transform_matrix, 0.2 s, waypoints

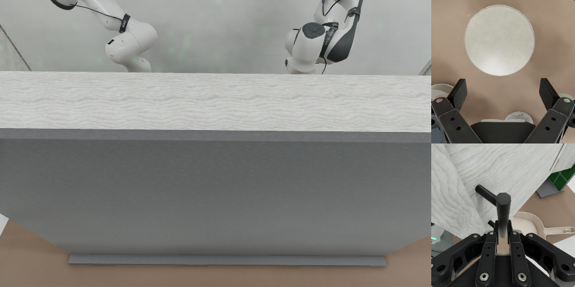R 374 -696 356, 26 71 -65, 94 -34 0, 16. L 302 266 124, 1 -1 -100, -75 66 -2, 88. Camera 1055 -30 879, -60 0 -80, -1 100 1
right matrix: 0.216 0.942 0.258 0.374 0.616 -0.337 0.712 -0.696 0.757 0.005 -0.653 0.356; gripper: 0.016
left matrix: -0.664 -0.747 0.013 0.302 -0.747 0.664 -0.012 0.266 0.000 -0.017 -1.000 0.124; gripper: 0.088

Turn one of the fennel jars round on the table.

right matrix: 0.215 0.942 0.258 0.379 0.607 -0.336 0.720 -0.693 0.765 0.002 -0.644 0.358; gripper: 0.000
left matrix: -0.652 -0.758 -0.003 0.290 -0.758 0.652 0.003 0.249 0.000 0.005 -1.000 0.096
